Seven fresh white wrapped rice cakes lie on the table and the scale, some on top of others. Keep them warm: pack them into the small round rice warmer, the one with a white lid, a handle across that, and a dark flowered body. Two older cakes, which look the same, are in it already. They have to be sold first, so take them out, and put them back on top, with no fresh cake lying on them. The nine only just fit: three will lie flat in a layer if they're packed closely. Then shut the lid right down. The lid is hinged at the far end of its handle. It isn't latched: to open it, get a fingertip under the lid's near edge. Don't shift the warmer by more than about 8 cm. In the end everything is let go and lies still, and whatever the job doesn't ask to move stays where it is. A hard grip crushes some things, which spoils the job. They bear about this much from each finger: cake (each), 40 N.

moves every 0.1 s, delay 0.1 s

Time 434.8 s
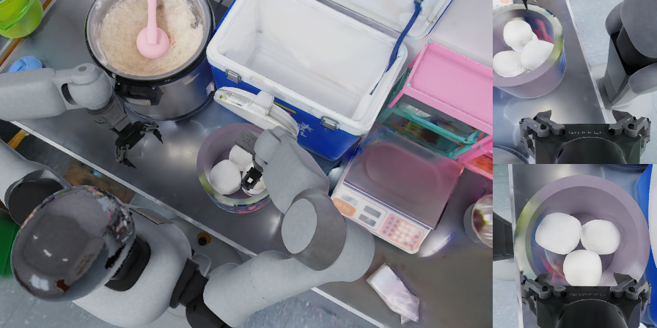C575 R510802325488599508554500584100e535661259 L433795333531590470431500428101e322725345

R525498480499491496500e519507475
R528499476499490496500e521509471
R529500476499490495500e521510470
R526500478499491495500e519511473
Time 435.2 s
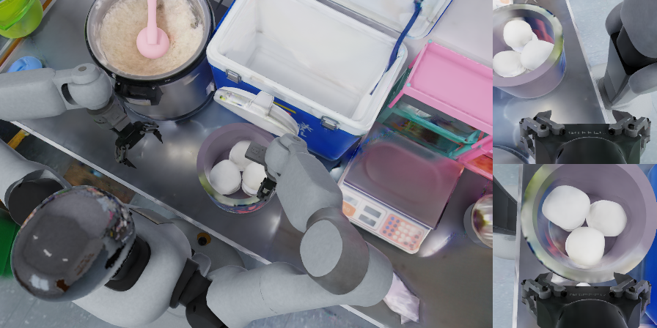C575 R520801318494600505542498591100e541663252 L433795333531590470431500428101e322725345

R521500483499494496500e515510478
R513500490499497498500e509507486
R505500496e504503494
hold
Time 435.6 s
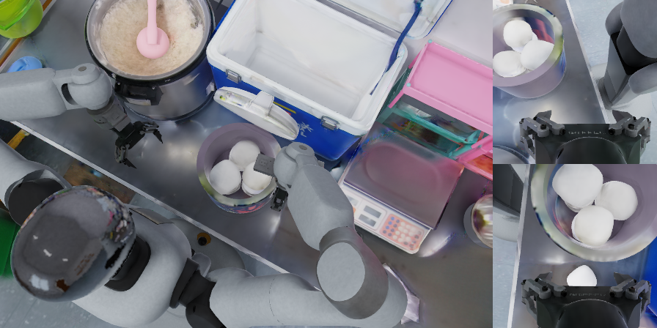C575 R527801312498600504534497594100e547666244 L433795333531590470431500428101e322725345

hold
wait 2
R506506500500498498500e499500504
R520520499500493493500e497500518
R534538497499486487500e494502537
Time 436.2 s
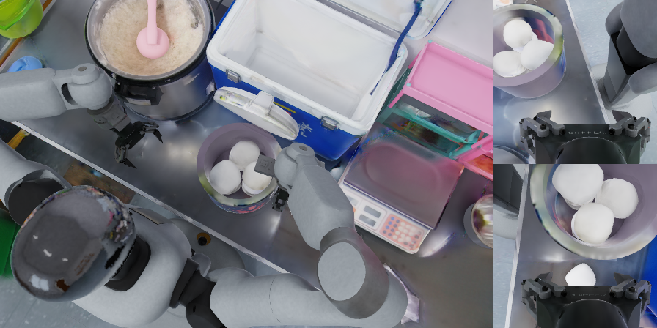C575 R530803312501600504531495595100e546667247 L433795333531590470431500428101e322725345

R541550494497480484500e492506553
R537555491495474485500e489512562
R528554490494471488500e487517563
R516550488494472493500e486519557
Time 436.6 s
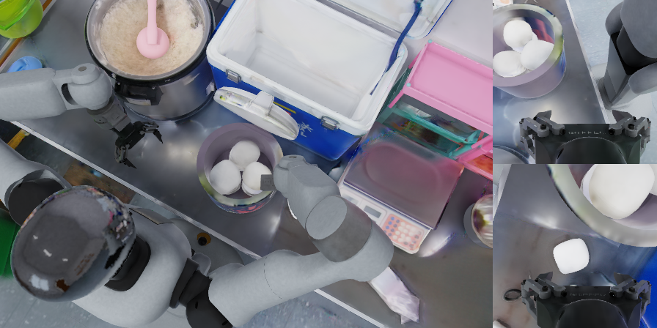C575 R545822312521598506498494600100e543669265 L433795333531590470431500428101e322725345

R506540488495477497500e488519546
R501526490496486498500e492513529
R500511495498494499500e496507513
R500503500
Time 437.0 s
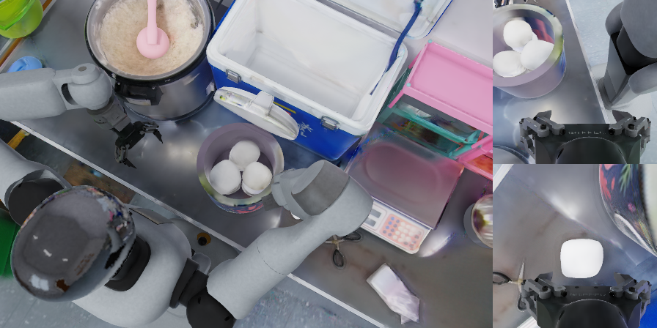C575 R547835308524597507471501596100e539675281 L433795333531590470431500428101e322725345

hold
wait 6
R501515501
R502530501
R501524499e519525504
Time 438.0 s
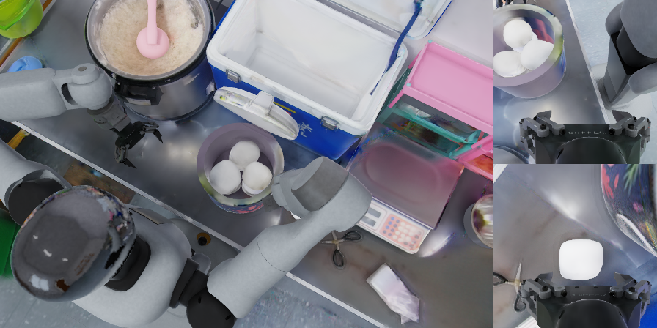C575 R548839309524597507470500595100e540679283 L433795333531590470431500428101e322725345

R500524500e520526501
R499531502
R498524499
R499509499500500501494
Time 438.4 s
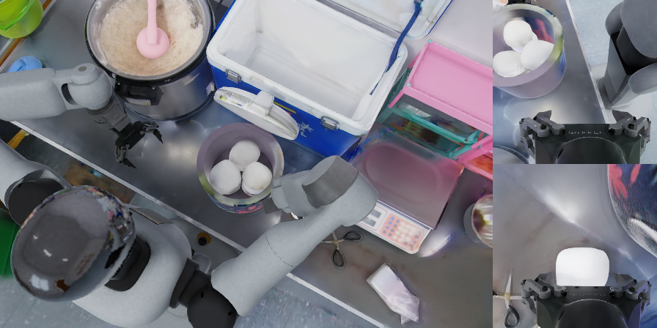C575 R548851308524597506470501595100e546689287 L433795333531590470431500428101e322725345

R501500502501500500494
R501500501500501500488
R500500500500501500488
R500500500500500500488
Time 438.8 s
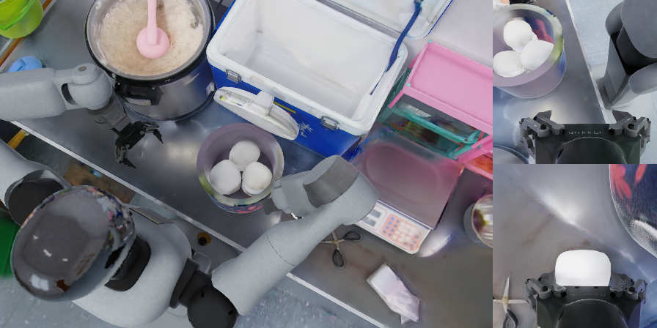C575 R548851309524597507470500595089e547691287 L433795333531590470431500428101e322725345

R500500499500500500488
R500500499500500500488
R500500499500500500488
R500500499500500500488
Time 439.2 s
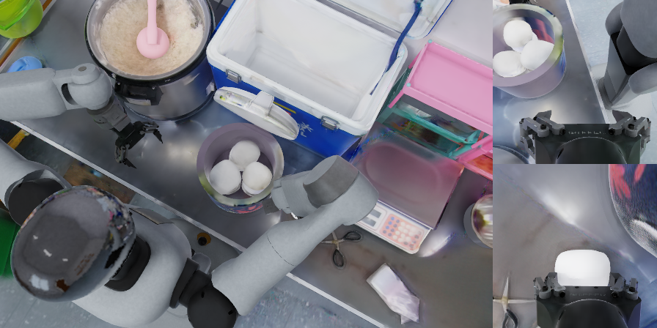C575 R548851309524597507470500595075e547691287 L433795333531590470431500428101e322725345

R500500500500500500488
R500500500500500500488
R500500500500500500494
R500500500500500500494
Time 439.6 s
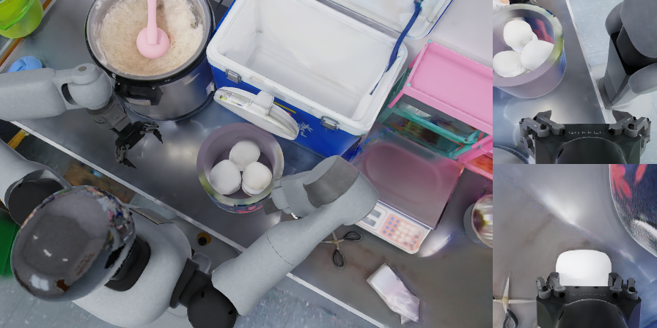C575 R548851309524597507470500595072e547690287 L433795333531590470431500428101e322725345

R500485500500500500494
R500470500500500500504
R501461502
R501461501e496468471
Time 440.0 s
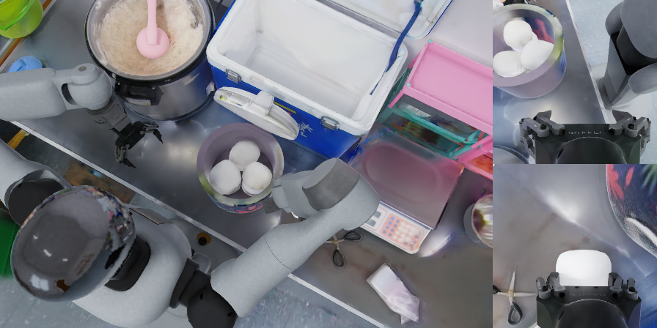C575 R548844309523597507470501595072e546685284 L433795333531590470431500428101e322725345

R501476500e500482479
R499491502
hold
hold
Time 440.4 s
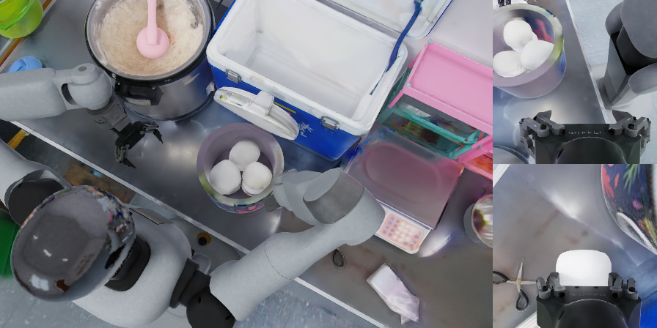C575 R548836308524597507470500595072e545678277 L433795333531590470431500428101e322725345

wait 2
R499493501e498495496
R496478503500502500500e494484486
R492458504500503500500e489470472
R486440503500503500500e483460459
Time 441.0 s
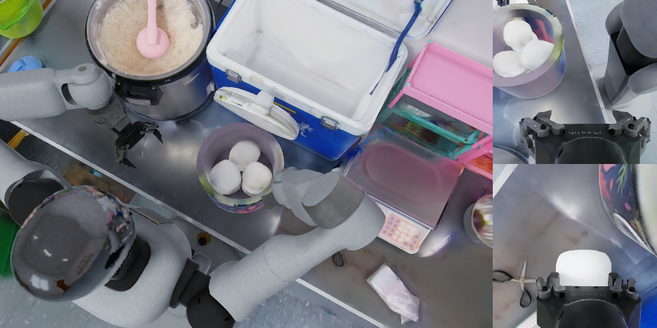C575 R547830308524597505472501596072e543673273 L433795333531590470431500428101e322725345

R482430499500503499500e477457448
R478428493500502499500e474460442
R477433487499500499500e473467440
R479442484499499498500e475475444
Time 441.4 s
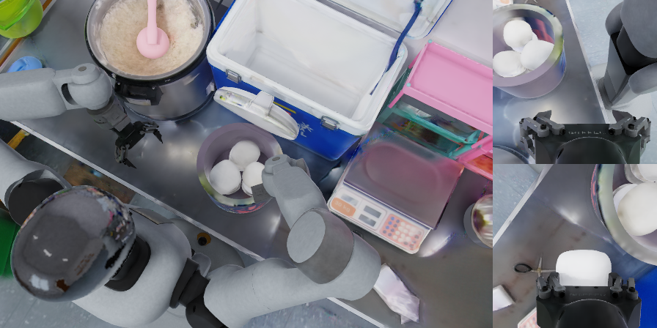C575 R538801304524597501476505597072e533657251 L433795333531590470431500428101e322725345

R484456485500498498500e479483455
R490474490e487491471
R496489496e495497488
R499497499
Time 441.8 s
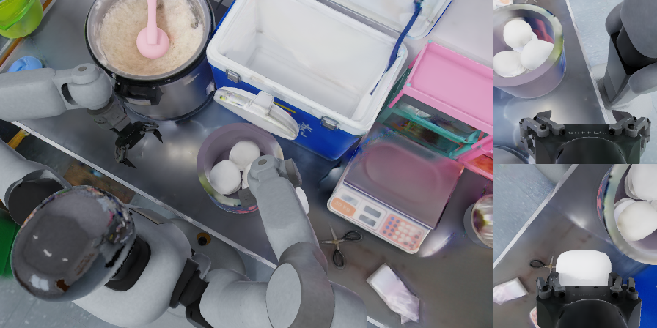C575 R534789300526597501475505597072e527652238 L433795333531590470431500428101e322725345

hold
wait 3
R499501507499497499500e500500509
R495504526499487498500e505503525
R485509551499475498500e510509544
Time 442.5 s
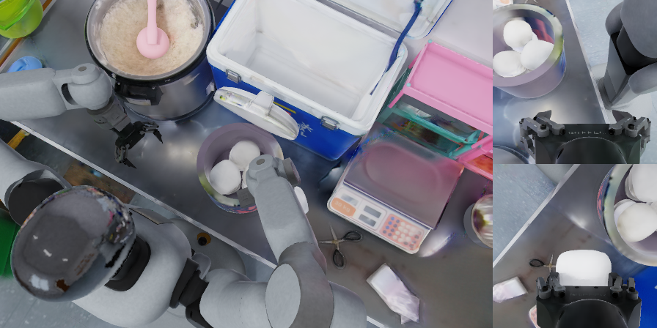C575 R533789302527596502470506595072e527652240 L433795333531590470431500428101e322725345

R469515569500467500500e514517559
R452520578500463502500e516525567
R438522577501463504500e515532568
R431521568502466506500e513535561
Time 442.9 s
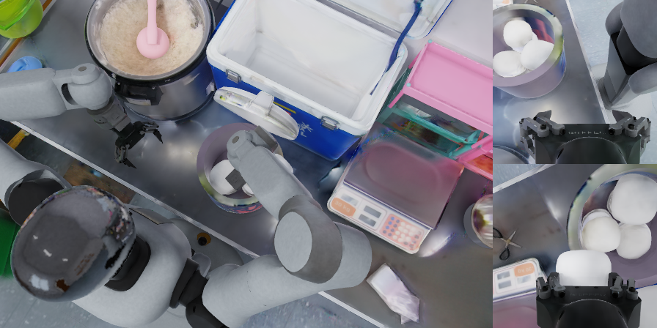C575 R519795328524596514430507571072e532659261 L433795333531590470431500428101e322725345

R436517551502474506500e509533548
R456510531501484504500e505523531
R480504514500494502500e502511514
R496501505
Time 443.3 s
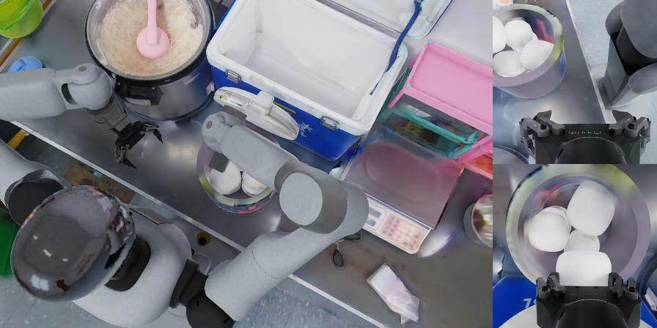C575 R499800346512597521411501545072e536670278 L433795333531590470431500428101e322725345

hold
hold
hold
R499515503
R498530504
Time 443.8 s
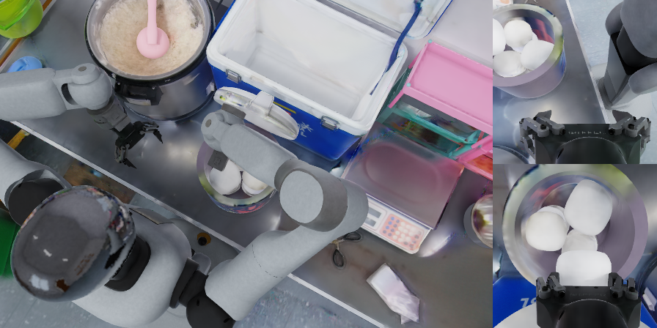C575 R498801347512597522411501545072e536672279 L433795333531590470431500428101e322725345

R497537502500500501500e511529522
R499536502e515533520
R498537501
R499535502
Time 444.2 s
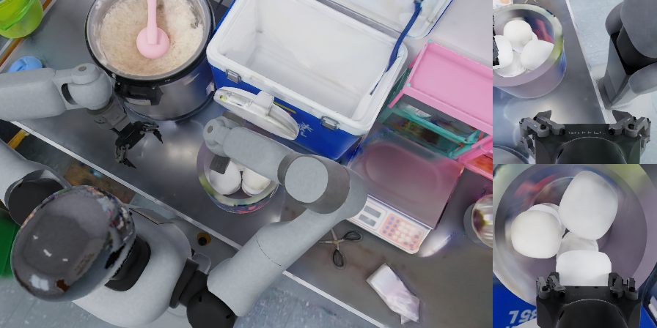C575 R498815348511597523410500545072e539681287 L433795333531590470431500428101e322725345

R499521500499500500523e506520511
R500507500500500500523e507512503
R499500501501500501518
R499500500500500500506
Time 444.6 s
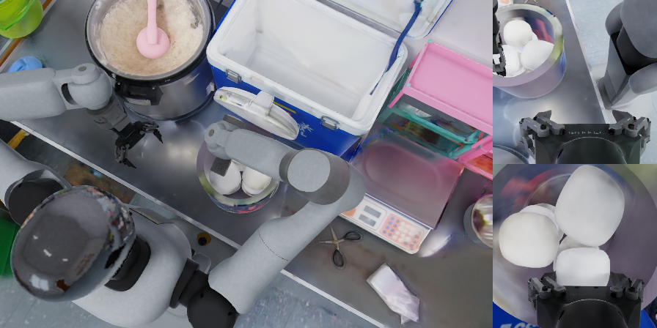C575 R498821349511597522410500545091e541687291 L433795333531590470431500428101e322725345

hold
hold
hold
R500481499
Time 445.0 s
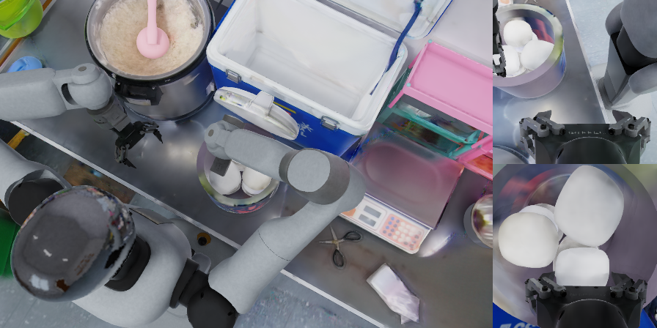C575 R498821349511597522410500544094e541686290 L433795333531590470431500428101e322725345

R500461499
R500448500501500500507
R500448497501500500507e510481468
R500469498501500500505e509492480
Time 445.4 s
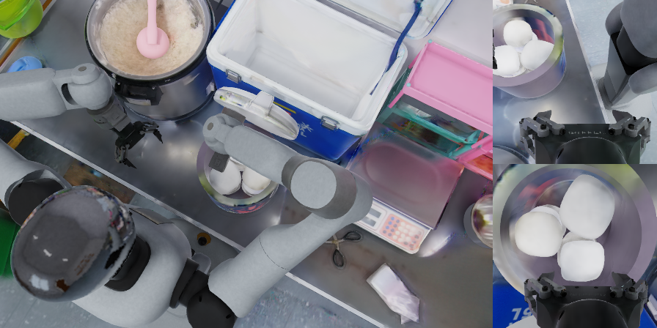C575 R498807347511597521411501545097e542680284 L433795333531590470431500428101e322725345

R498489500
R499500498
hold
hold
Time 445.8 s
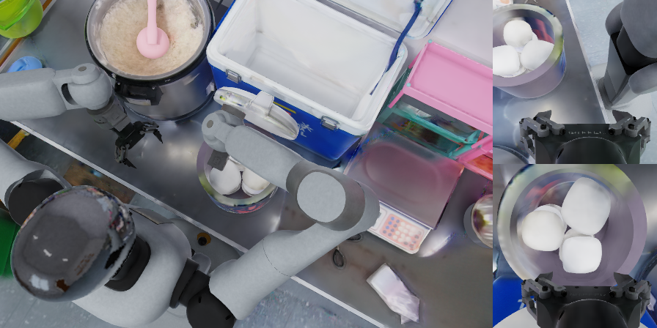C575 R498802347511597522411500545100e545679278 L433795333531590470431500428101e322725345

hold
R499487495500502507494
R499474490500505514494
R501466492502507517488
R500466491502507517488
R500466490501507518488
